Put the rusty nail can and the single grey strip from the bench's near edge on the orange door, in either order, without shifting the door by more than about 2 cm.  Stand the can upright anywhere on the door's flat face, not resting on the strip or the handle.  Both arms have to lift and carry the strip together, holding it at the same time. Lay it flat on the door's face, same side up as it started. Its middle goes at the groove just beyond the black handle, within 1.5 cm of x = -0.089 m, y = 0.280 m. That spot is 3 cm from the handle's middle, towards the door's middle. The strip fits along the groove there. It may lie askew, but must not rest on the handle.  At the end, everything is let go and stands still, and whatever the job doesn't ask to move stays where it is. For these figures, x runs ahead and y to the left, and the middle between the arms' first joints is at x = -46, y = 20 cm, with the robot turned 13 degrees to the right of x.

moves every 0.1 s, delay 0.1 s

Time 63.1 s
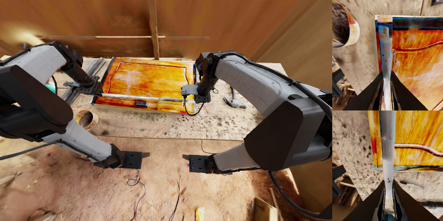C567 R542618314502600499510501600018 L405619328500600499510501599017

R478515521 L480515529
R483523516500501501490 L484522519
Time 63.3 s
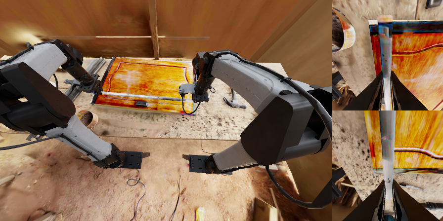C567 R539619316502600498511502599018 L402620332500600499512501599017

R489527510 L490525509
R493528506 L493525504
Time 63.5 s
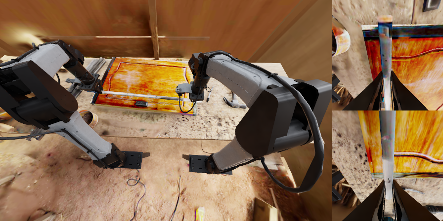C567 R537622318502600498512502599018 L400623335500600498512502599017

R494524506 L495523504
R495523506 L495523504
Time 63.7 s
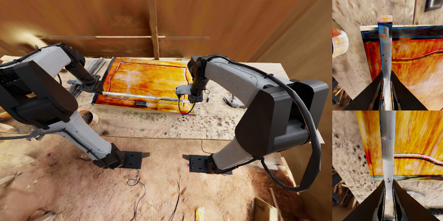C567 R537625317501600498512502599018 L400625334499600498513502599017

R495522507 L495522504
R496521506 L496522503
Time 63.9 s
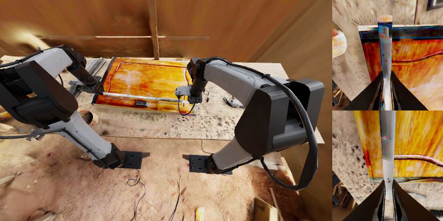C567 R537627317501600498513502599018 L400627334499600498513502599017

R496520506 L496521503
R496518506 L496519503
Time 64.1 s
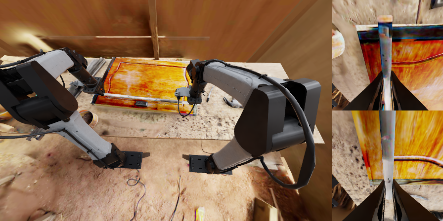C567 R537629317501600498513502599018 L400629334499600498513502599017

R496518507 L496519503
R496518507 L496519503
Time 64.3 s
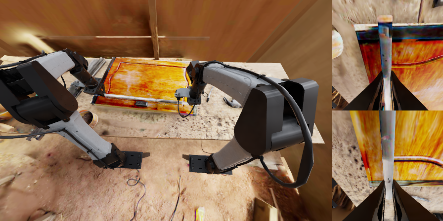C567 R537630317501600498513502599018 L400630334499600498513502599017

R496518507 L496519504
R496515506 L497516504
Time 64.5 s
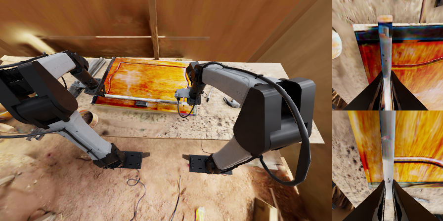C567 R536631317501600498512502599018 L400632334499600498513502599017

R497512506 L497514504
R497510505 L497512503
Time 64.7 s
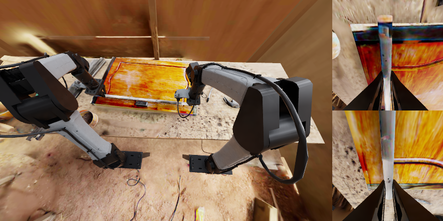C567 R536632317501600498512502599018 L400632334499600498513502599017

R497510505 L497512503
R497510505 L497512503
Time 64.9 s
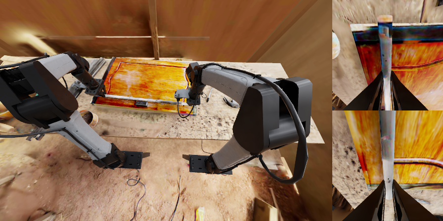C567 R536632317501600498512502599018 L400632334499600498513502599017

R497510505 L497511503
R497510505 L497511503
R497510505 L497510502
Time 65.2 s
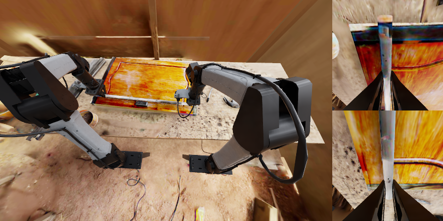C567 R536632317501600498512501599018 L400633334499600498513502599017

R497508504 L497508502
R498505502 L498506501
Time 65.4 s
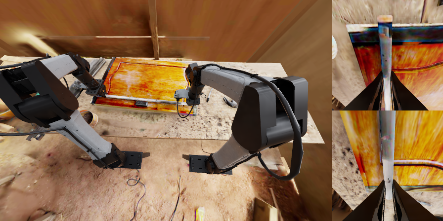C567 R536634318501600499512501599018 L399634335499600499512501599017

R499502501 L500506500
R500502500 L501506500
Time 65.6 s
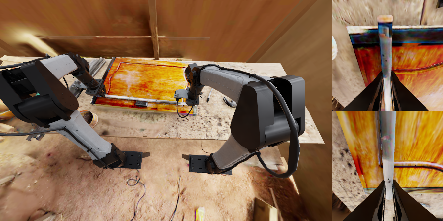C567 R536634318501600499512501599018 L399634335499600499512501599017

L501506500
L501506500
L501506500
L501505500
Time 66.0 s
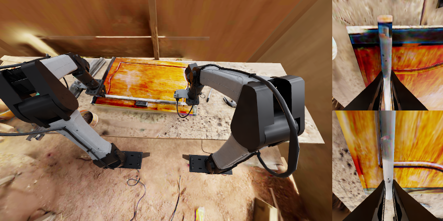C567 R536635318501600499512501599018 L399634335499600499512501599017

L501504500
L501502500
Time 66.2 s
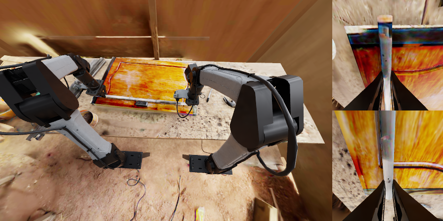C567 R536635318501600498512501599018 L399635335499600498512502599017

hold
hold
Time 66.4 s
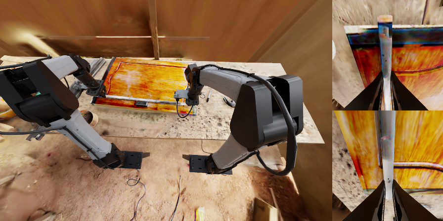C567 R536635318501600498512502599018 L399635335499600498512502599017

R500499500500500500522 L501501500500500499521
R500499500500500500522 L501501500500500499521
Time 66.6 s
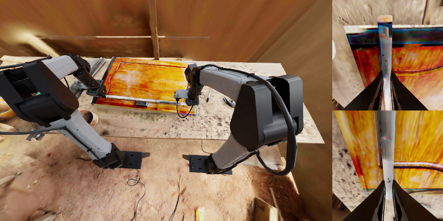C567 R536635318501600498512502599018 L399635335499600498512502599017

R500499500500500500518 L500500500500500500518
L496500500
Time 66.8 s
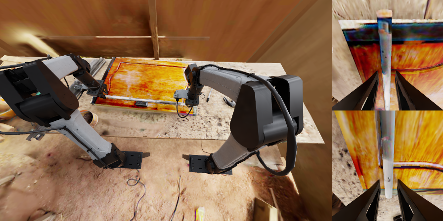C567 R535635318501600498512502599038 L400635335503600499512501599036

L494500500499500503500
L494500500499500504500
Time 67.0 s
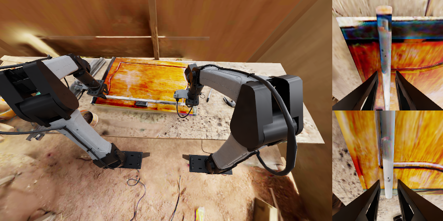C567 R535635318501600498512502599038 L401635335504600499512501599037

R500489500 L493489500499500504500
R500479500 L492478501500500505500
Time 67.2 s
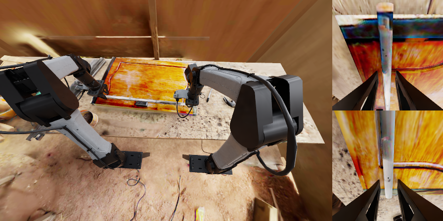C567 R535635318501600498512502599038 L401636334505600498512502599037

R502460500501501500506 L490458498501501505500
R504444499501501501506 L487441496502501505500
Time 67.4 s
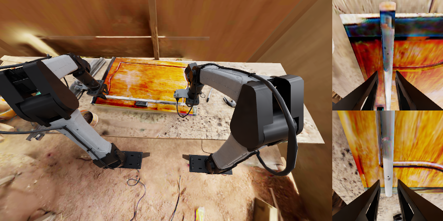C567 R535633319501600498512502599039 L401634334505600497512503599037

R518436494501506504521 L479445474502502505505
R531434489502510507518 L472453454502502506505
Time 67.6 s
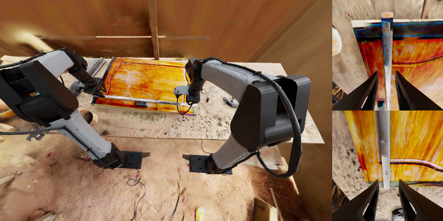C567 R535626320500600499512501599048 L400628334506600497513503599038

R547440483501515509532 L468468436501503506500
R553447481501516511523 L467479432501504506500
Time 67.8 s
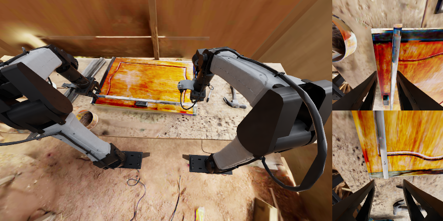C567 R541617320496600501520500598066 L396622326506600497512502599041

R545456482501514511526 L466488436501507506500
R536463484502511510515 L465490440502508507500
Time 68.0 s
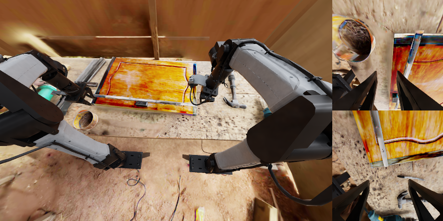C567 R548611319493600502528500596083 L393621316507600496511503599041

R517474488502505507508 L462490443504509509500
R504482491502500505500 L462489442504509509500
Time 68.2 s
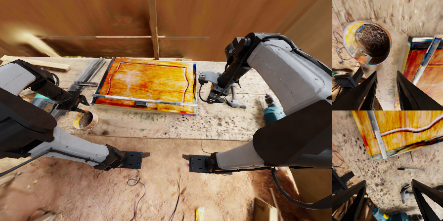C567 R557606316488599503538502592097 L387621303509599495512503599041

R497487494502498503500 L463496445503509510500
R497488496502498502500 L465504449502510510500
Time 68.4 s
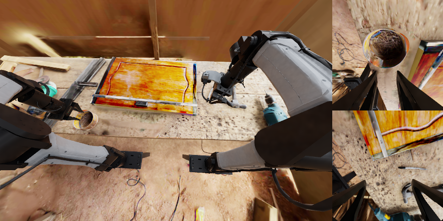C567 R558605315485599503539503592097 L383621292509600497513502599041

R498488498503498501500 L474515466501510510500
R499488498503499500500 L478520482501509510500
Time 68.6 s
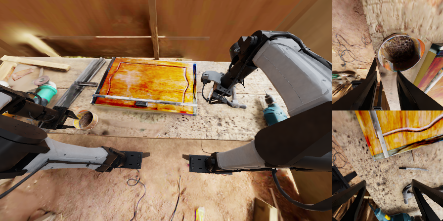C567 R557604315485599502539504592097 L379624283510599498514501599041

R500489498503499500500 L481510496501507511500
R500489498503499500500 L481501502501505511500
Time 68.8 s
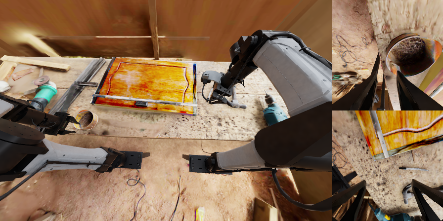C567 R557604315484599502538504592097 L379628280510599498517500598041

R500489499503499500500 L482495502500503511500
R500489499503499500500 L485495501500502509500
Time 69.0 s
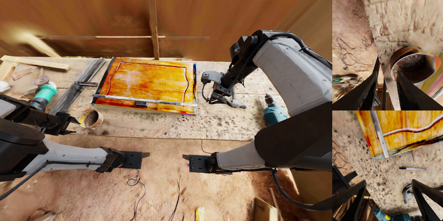C567 R557604315484599502538504592097 L378629281508600499520499598041

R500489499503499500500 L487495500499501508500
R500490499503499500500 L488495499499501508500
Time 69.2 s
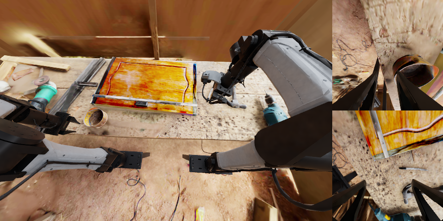C567 R557604315484599502538504592097 L377629281508600500520499598041

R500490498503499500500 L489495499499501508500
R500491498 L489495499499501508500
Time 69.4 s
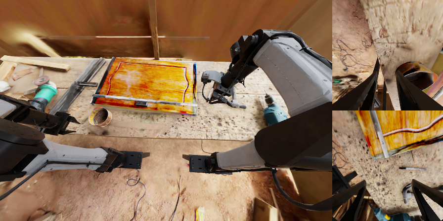C567 R557604315484599502538504592097 L377629281507600500520499598041

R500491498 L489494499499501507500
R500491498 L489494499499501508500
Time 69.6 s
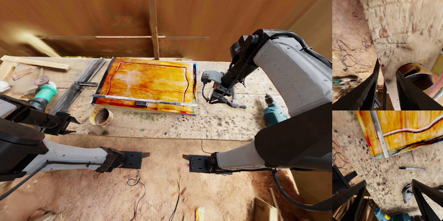C567 R557604315484599503538504592097 L377629281507600500520499598041

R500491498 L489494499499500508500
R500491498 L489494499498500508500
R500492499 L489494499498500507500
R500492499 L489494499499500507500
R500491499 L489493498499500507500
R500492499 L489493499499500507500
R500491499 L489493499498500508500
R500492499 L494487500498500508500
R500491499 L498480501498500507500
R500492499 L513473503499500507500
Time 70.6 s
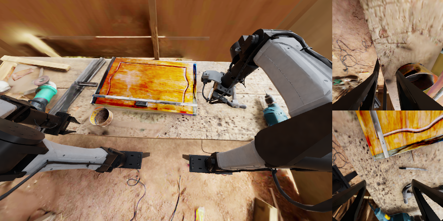C567 R557604315484599503538504592097 L377629281508600500521499598041

R500491499 L526467508499500508500
R500492499 L537472510499500509500
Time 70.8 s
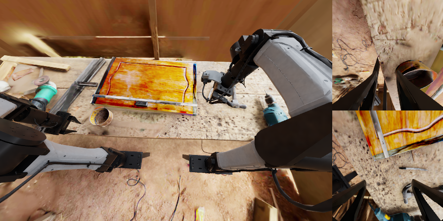C567 R557604315484599502538504592097 L380626282508600499522499598041

R500492499 L544482509498498507500
R500492499 L538499505498496505500
